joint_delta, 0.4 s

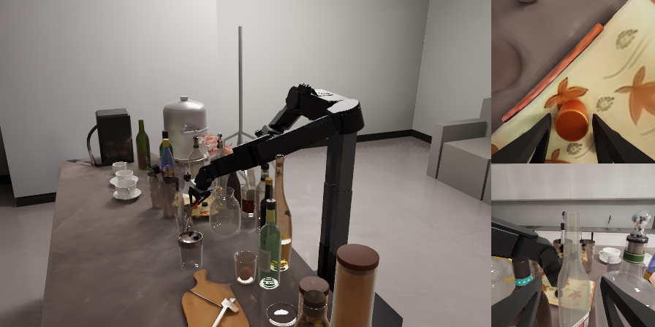R joints -10 45 71 -132 -22 -68 -4, 333 -174 231, 98 13 12, 13 -99 -1, 62. L joints 70 8 -111 36 82 0 -43, 587 -91 32, 32 -18 -93, -78 -61 -15, 44. Camera 1002 1680 887, -33 -88 -34, -94 35 0

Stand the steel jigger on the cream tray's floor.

R500500500500500500500501 L527478545566484533441501
